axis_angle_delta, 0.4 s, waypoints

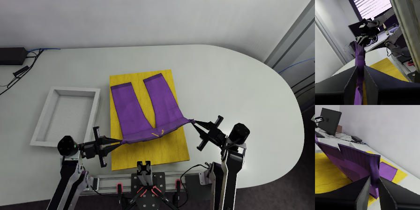R 206 -204 237, 68 70 -21, 73 -63 28, 12. L 133 112 239, 16 -99 2, -86 -15 -49, 11. Camera -100 -25 1004, 46 -3 -89, -5 -100 1

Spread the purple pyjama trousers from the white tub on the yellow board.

right position: -0.4 -0.3 -5.7; rotation: -0.64 -0.69 0.33 8.0; gripper: 0.0
left position: -0.4 -0.3 -5.4; rotation: 0.87 0.11 -0.48 6.5; gripper: 0.0
